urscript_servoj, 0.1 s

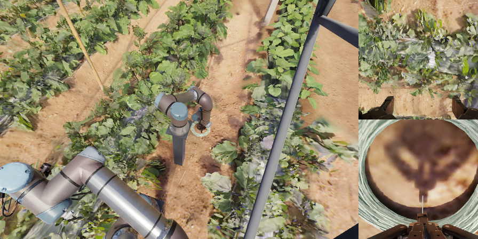R joints 336 30 53 -156 -109 134, -143 -725 106, -19 39 -90, -91 -42 1, 1. L joints 73 -127 113 -102 -82 -16, 366 362 1214, 46 -1 -89, -1 100 -1, 88. Camera -215 348 1941, 17 -52 -83, -95 -32 0
servoj([5.8570, 0.5152, 0.9267, -2.7229, -1.9045, 2.3395]) # right
rq_move(252) # right
servoj([1.2706, -2.2085, 1.9646, -1.7718, -1.4378, -0.2777]) # left
rq_move(0) # left

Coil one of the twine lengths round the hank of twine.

servoj([5.8577, 0.5271, 0.9121, -2.7186, -1.9047, 2.3396]) # right
rq_move(255) # right
